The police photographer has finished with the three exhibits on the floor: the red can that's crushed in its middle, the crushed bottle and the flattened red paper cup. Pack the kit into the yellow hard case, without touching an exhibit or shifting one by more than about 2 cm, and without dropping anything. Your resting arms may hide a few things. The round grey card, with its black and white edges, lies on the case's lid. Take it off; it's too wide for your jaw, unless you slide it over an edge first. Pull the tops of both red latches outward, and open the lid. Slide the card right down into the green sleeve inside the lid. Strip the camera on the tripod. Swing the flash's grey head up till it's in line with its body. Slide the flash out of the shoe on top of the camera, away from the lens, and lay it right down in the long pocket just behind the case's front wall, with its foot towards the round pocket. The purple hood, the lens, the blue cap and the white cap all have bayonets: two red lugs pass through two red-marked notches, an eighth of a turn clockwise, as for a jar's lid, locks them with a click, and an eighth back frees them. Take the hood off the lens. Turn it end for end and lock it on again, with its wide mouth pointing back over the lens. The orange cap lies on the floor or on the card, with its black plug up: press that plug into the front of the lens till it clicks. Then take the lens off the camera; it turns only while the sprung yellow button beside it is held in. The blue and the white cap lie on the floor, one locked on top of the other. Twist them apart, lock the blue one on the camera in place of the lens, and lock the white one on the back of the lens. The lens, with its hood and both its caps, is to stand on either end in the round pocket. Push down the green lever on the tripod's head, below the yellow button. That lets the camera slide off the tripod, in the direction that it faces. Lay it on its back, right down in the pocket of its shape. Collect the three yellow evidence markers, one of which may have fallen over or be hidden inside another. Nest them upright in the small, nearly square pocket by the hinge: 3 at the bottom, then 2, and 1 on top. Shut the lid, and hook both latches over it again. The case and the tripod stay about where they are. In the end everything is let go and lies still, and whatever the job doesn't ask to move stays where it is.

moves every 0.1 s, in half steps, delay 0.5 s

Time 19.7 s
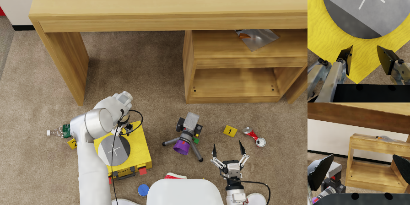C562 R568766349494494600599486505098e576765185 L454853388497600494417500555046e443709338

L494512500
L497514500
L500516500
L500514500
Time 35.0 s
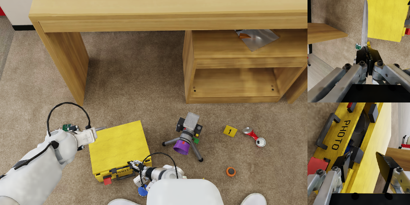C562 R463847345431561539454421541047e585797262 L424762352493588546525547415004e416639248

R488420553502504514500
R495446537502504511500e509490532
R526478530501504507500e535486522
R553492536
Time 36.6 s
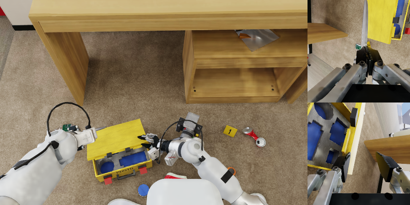C562 R479819373422550538470418548046e595790278 L424762352493588546525547415004e416639248

R490476552495502507500e487480546
R491478553495504507500e489476547
R486482560491502508500
R490486552494502505500
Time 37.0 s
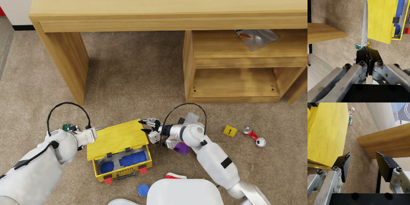C562 R476809386419546537478418553046e590788288 L424762352493588546525547415004e416639248

R490486552495502507500
R490490552494502508500e486472544
R490490555494502508500e487468549
R497498532
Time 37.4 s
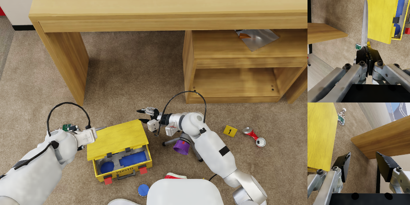C562 R473805397417543535483420558046e586784298 L424762352493588546525547415004e416639248

R496500525496500501500
R491498524496500504500
R491496526496502504500
R496498522e503478524
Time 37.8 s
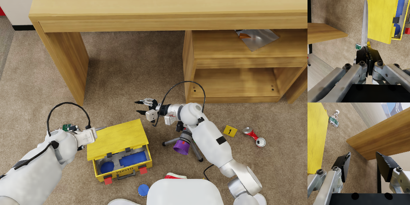C562 R471802407415540534488422561046e582780305 L424762352493588546525547415004e416639248

R496496520498502504500e508476525
R500504518
R500506516497500500500
R496500517
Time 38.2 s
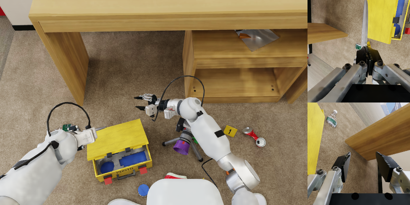C562 R470803411414540533489423563046e580777310 L424762352493588546525547415004e416639248

R495496512497500503500
R498498507e505486512
Re509490508
R503502503
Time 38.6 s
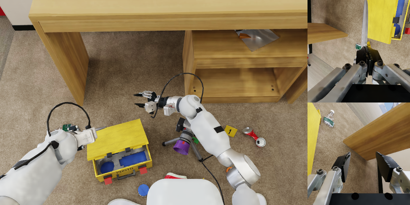C562 R469803415414539533491424565046e580773314 L424762352493588546525547415004e416639248

hold
hold
hold
hold
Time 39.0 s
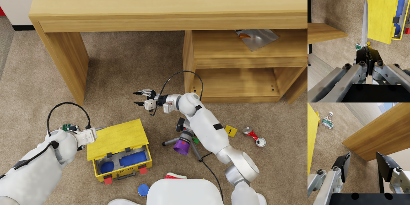C562 R468802416413538533492425565046e579772315 L424762352493588546525547415004e416639248

R530498468506500495518
R561498436509498489518
R566514399514496482513
R550526381517496477500
R532532367517494477500
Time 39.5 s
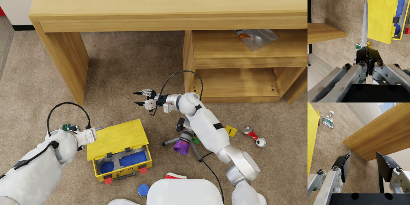C562 R469802415414538533492424565048e585773313 L424762352493588546525547415004e416639248

R529532367517492480500
R525544371515492484500
R523556375514494485500
R519574379508494488500
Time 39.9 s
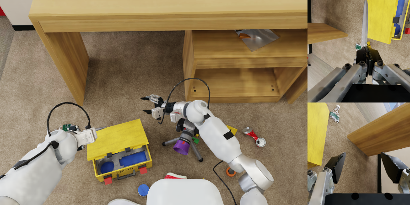C562 R482805398420546537481420557063e598775302 L424762352493588546525547415004e416639248

R516584385508492491500
R507556430503496495500
R502526466e503508476
R497498497
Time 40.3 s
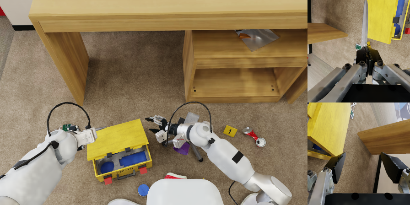C562 R487814376424551540469417547063e611777288 L424762352493588546525547415004e416639248

R497498497
R497498497
R497498497
hold
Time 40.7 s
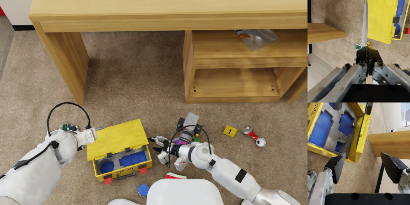C562 R489824364425553540465418544063e615778280 L424762352493588546525547415004e416639248

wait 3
R475516508
R452532518
R443536521
R460502530499500501500
R476472540497502503500
R485446553498502507500
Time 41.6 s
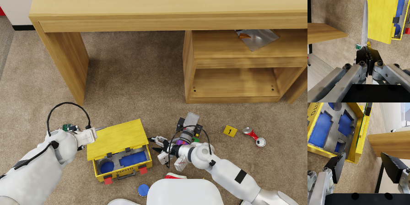C562 R488824365425553540465417544063e613780280 L424762352493588546525547415004e416639248

R488438559495502510500
R487426576498504513500
R485422585499506514500
R486434584496506514500
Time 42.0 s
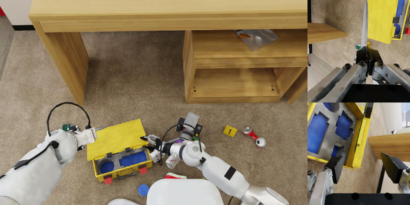C562 R479825369424553538466418546063e605782286 L424762352493588546525547415004e416639248

R486440584495506512500
R486446587495504512500
R486452587495504512500
R493466565497504508500e468494531
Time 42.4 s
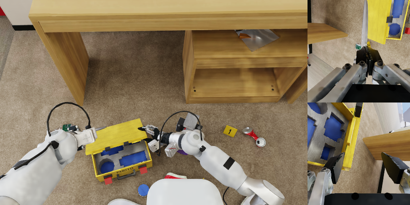C562 R476816378421550536471419551065e601781292 L424762352493588546525547415004e416639248

R495474563497506508500
R491474575494506511500
R493478562495504507500
R495484558495504507500
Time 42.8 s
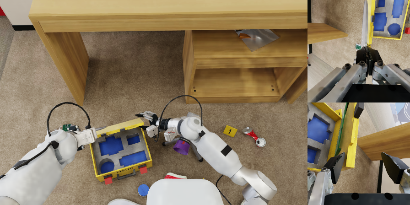C562 R472807393417545534479420556065e593779301 L424762352493588546525547415004e416639248

R495486561494504508500
R495486563494504508500e476470542
R499490541497504503500e492472531
R502494536499504501500
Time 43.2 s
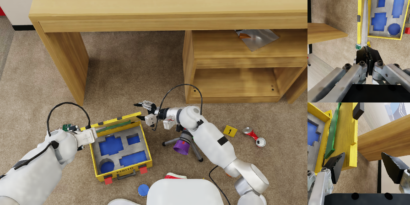C562 R470804402416542533483421559065e587777306 L424762352493588546525547415004e416639248

R499494535497502503500
R501496537498504504500
R501496531498504504500
R503496527e497478521
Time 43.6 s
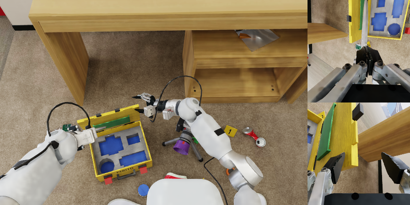C562 R468803410414540532487423562065e583774312 L424762352493588546525547415004e416639248

R501496526497502503500e500474524
R503498524
R501496526499502501500
R503496521
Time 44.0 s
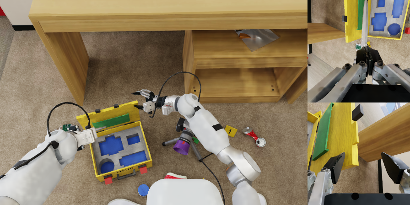C562 R467802414413538532490424564065e580771316 L424762352493588546525547415004e416639248

R503496516
R505496512
R506496510e508492506
R506496510
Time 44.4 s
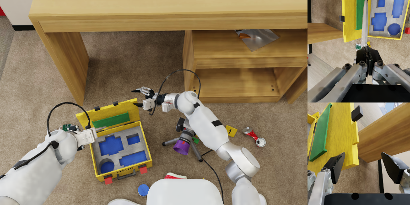C562 R466802417413538531491425565065e579768319 L424762352493588546525547415004e416639248

R505496509
R505496509
R505498506
R505498506
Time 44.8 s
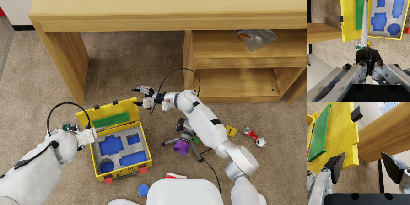C562 R466802418413538531491425566065e578767320 L424762352493588546525547415004e416639248

R504498504
R503500503
hold
hold
